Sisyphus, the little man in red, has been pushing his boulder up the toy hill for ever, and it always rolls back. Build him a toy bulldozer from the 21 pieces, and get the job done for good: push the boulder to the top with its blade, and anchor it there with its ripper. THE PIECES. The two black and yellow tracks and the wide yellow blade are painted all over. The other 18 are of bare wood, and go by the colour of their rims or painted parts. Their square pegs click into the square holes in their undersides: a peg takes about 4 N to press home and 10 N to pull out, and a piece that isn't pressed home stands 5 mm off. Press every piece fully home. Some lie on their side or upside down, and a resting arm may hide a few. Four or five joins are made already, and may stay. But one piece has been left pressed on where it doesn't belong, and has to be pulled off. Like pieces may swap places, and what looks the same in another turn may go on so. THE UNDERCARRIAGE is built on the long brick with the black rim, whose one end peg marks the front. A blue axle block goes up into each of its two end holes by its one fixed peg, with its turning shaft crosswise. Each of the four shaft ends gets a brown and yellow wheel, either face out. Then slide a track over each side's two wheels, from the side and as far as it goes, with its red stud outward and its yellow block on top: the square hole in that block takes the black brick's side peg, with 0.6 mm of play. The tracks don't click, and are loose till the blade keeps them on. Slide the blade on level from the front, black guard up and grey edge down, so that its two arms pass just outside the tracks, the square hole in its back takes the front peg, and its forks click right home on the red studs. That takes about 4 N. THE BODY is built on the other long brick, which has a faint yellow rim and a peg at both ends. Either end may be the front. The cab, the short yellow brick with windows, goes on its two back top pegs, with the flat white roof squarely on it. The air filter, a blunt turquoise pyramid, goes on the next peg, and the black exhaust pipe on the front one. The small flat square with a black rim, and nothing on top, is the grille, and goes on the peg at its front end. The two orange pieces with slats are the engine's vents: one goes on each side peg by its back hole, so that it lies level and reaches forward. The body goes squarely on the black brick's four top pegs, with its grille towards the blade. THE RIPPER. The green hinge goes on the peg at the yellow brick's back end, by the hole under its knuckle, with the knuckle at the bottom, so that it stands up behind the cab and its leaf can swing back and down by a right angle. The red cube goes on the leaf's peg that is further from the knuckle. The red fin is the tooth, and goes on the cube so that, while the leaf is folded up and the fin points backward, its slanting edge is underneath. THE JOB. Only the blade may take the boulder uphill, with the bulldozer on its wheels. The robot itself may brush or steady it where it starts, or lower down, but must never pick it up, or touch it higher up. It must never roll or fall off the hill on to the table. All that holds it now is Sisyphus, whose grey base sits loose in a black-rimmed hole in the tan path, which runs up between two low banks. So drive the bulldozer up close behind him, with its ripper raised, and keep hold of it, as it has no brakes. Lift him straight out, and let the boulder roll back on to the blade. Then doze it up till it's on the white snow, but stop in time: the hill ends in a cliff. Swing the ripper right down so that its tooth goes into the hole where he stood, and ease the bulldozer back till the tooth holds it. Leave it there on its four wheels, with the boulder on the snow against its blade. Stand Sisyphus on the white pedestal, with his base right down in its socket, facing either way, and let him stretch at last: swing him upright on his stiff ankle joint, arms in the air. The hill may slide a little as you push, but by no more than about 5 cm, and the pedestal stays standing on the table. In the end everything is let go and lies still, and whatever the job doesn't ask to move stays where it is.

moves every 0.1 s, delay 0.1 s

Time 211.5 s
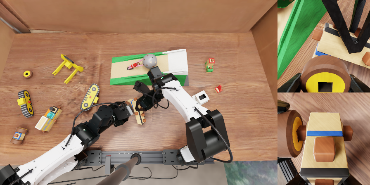C571 R497690298443579477557558558031 L484687300557559557549531419051

L498495500
L499494501
L500495501
L500496501
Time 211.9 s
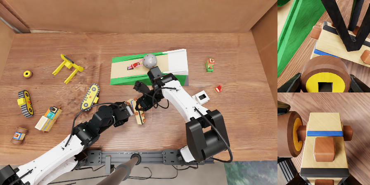C571 R497690298443579477557558558031 L484688299557559557549531418051

L500496502
L500496501
L500496501
L500496502
L500496502
L500496501
L500496501
L500496502
L500496502
L500496501
L500496502
L500496502
L500496502
L500497501
L499495503
L499494505
L499494505
L500494504
L501494504
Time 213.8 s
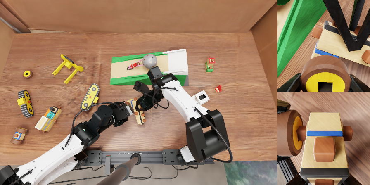C571 R497690298443579477557558558031 L483688300558559556549530418051

L500495504
L500496503
L499498502500498499490
L498498504
L497497505
L499494507
L503490507
L506491504
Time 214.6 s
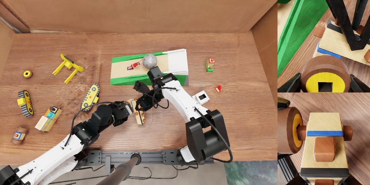C571 R497690298443579477557558558031 L483688300557559557550530418051

L507490502
L503496500
L500500499
L497501501
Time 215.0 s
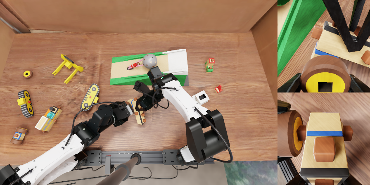C571 R497690298443579477557558558031 L484687300558559556549530418051

L494503502
L495501503
L497496505
L500495504
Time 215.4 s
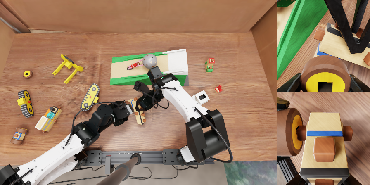C571 R497690298443579477557558558031 L484687300558559557550530419051

L503493502
L504494501
L503496501
L501497502
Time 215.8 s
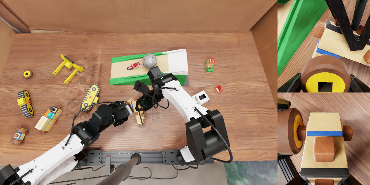C571 R497690298443579477557558558031 L483688300557560556549530418051

L499498502
L498498503
L498497504
L499496504
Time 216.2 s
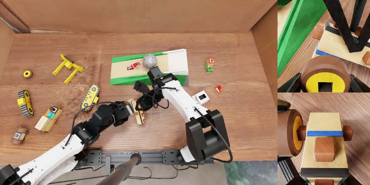C571 R497690298443579477557558558031 L484687300558559556549530418051

L500495504
L501496503
L501496503
L500496503
L499497504
L500497503
L500497503
L500497503
L500497503
L500497503
L500497503
L500497503
L500497503
L500497503
L500497503
L500497503
L501497502
L501497502
L499497500
L498498498500500500490
L499494500500499498490
L500489502501498497490
L501489503501498497490
L501490503501499497490
L501493502
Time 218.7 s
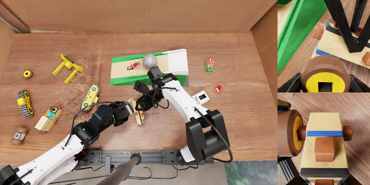C571 R497690298443579477557558558031 L484687300558559556550528418051

L500496501501499499490
L499498501
L499498501
L499498501
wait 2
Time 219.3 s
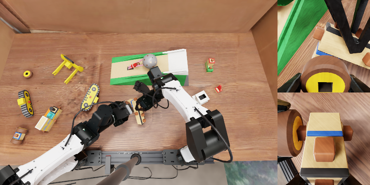C571 R497690298443579477557558558031 L484687300558559556551528419051

hold
hold
hold
hold
hold
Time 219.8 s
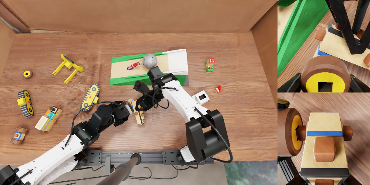C571 R497690298443579477557558558031 L484687300558558557551528419051

hold
L499502499
L499502499
L499503498
L499504498
L499504498
L499505498
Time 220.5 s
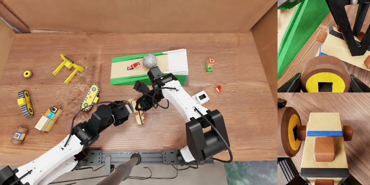C571 R497690298443579477557558558031 L484686301558557558552529419051

L499506498
L498507498
L497509497498500501490
L497511496497501502490
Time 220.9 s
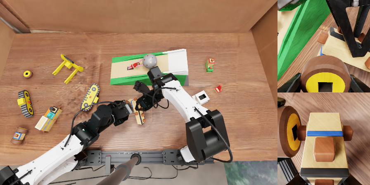C571 R497690298443579477557558558031 L484686301558557558552529420051

L496510498498501502490
L496508499
L498504501
L502500502
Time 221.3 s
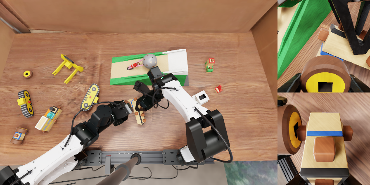C571 R497690298443579477557558558031 L483686301558557558553529420051

L505501499
L506501497
L504504496
L501508494
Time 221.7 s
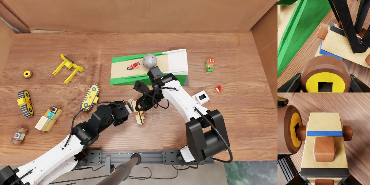C571 R497690298443579477557558558031 L483687300558558558552529420051

L498508497
L494511499
L497505502
L499500503
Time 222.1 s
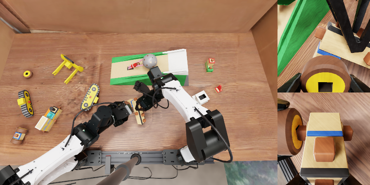C571 R497690298443579477557558558031 L483687300558557558552529420051

L503499501
L506497500
L506498499
L505500499
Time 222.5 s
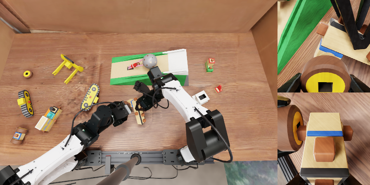C571 R497690298443579477557558558031 L482688300557558558553528420051

L504501499
L502502499
L501502500
L501502501
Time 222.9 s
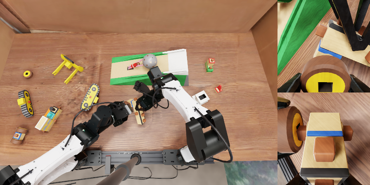C571 R497690298443579477557558558031 L483688300557558558552529420051

L502501501
L503500501
L503500500
L503500500
L503501500
L502501501
L502501501
L502501500
L503501500
L503501500
L502501500
L502501501
L502501500
L503501500
L503501500
L502501501
L502501501
L502501500
L503501500
L500500499500501500490
L498498498500500500490
L499496498
L501496497498501500490
L502500498497501501490
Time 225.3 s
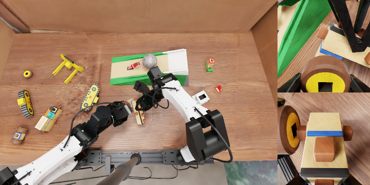C571 R497690298443579477557558558031 L482687300558557558553529420051

L504498500
L505496502
L505496503
L505496503
L505496502
L505495503
L505495503
L505495503
L505495503
L505495503
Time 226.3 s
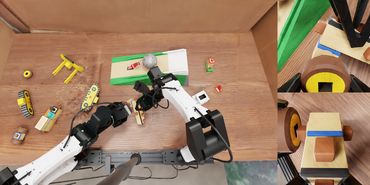C571 R497690298443579477557558558031 L482688299557559557553528420051

L504496502
L502498500
hold
hold
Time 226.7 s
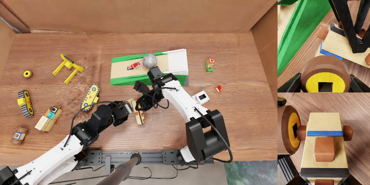C571 R497690298443579477557558558031 L483686300557559558553528420051

hold
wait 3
L503500500
L504500499
L503501499
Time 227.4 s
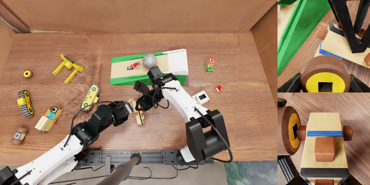C571 R497690298443579477557558558031 L483687300557559557552528419051

L502500501
L501501501
hold
L500502501
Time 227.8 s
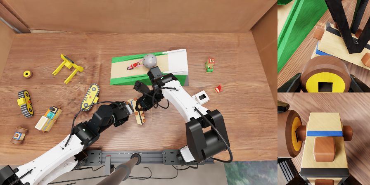C571 R497690298443579477557558558031 L484687300557560556552527419051

L499503500
L498504501
L496504502
L498501503
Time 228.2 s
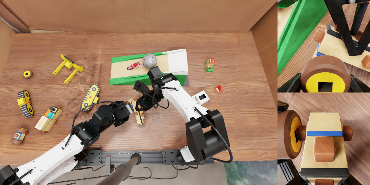C571 R497690298443579477557558558031 L484686300558559557552527419051

L501498504
L503498501
L504499498
L499506496
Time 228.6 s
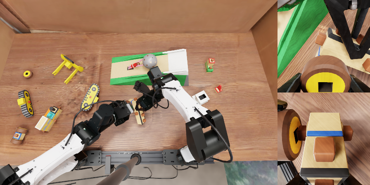C571 R497690298443579477557558558031 L485686300558559557552527419051

L496511495
L492511498
L489514499
L490511500499499502490
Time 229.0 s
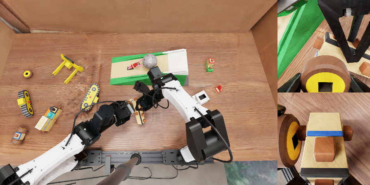C571 R497690298443579477557558558031 L486685300559557557552527419051

L492507502499499503490
L496506500
L499504499
L499504498
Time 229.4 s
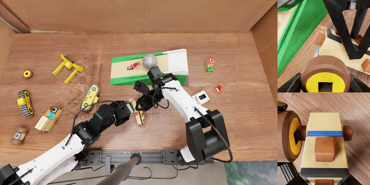C571 R497690298444579477557558558031 L485686300558558557552527419051

L498505497
L497507498
L495508498
L494507500
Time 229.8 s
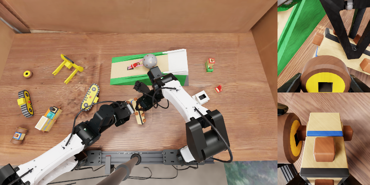C571 R497690298444579477557558558031 L485686300558559557552527419051

L494507501
L496506500
L496505500
L496505500
L496506500
L496506500
L496506500
L496506499
L496506500
L496506499
L496506499
L496506499
L497506499
L496506499
L496506499
L497506499
L496506499
L496506499
L497506499
L496506499
L497502499
L498498498500500500490
L495502498
L492505498501500501490
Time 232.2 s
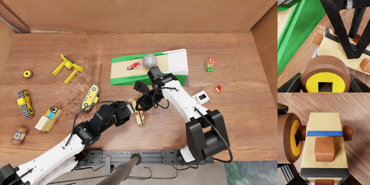C571 R497690298443579477557558558031 L485686300558559556552527419051

L490509498
L488512498
L489513497
L492512496
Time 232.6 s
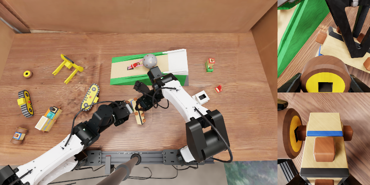C571 R497690298443579477557558558031 L484686301557558558553528420051

L494510496
L497505497
L499501498
hold
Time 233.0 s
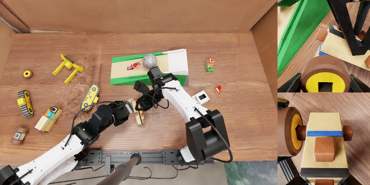C571 R497690298443579477557558558031 L483687300557558558553528420051

hold
L500498501
L500498501
L501498500
L501498500
L500498501
L500498501
L500498501
L500498501
L500498500
L501498500
L501498500
L499498499
L497498498500500500490
L498496498503503503490
